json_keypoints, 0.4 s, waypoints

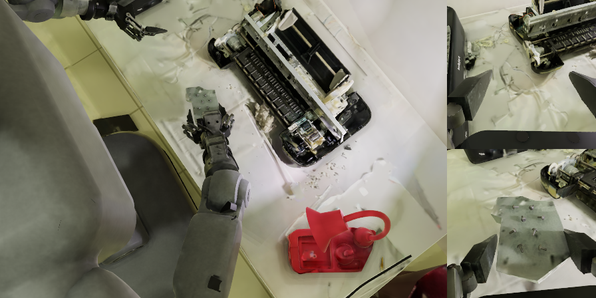R 290 115 62, 22 79 -56, 96 -27 0, 75. L 298 337 185, 79 -21 -58, -26 -96 -2, 88. Camera 168 -204 1103, 10 19 -98, 87 -49 0
{"right": {"points": [262.8, 19.5, 129.4, 244.1, 127.6, 61.7, 335.1, 102.0, 61.6]}, "left": {"points": [203.9, 361.7, 255.1, 284.1, 284.8, 184.4, 312.5, 389.2, 186.1]}}

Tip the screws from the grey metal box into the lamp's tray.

{"right": {"points": [230.7, -78.4, 129.7, 253.6, 22.2, 63.0, 300.1, -3.1, 61.7]}}
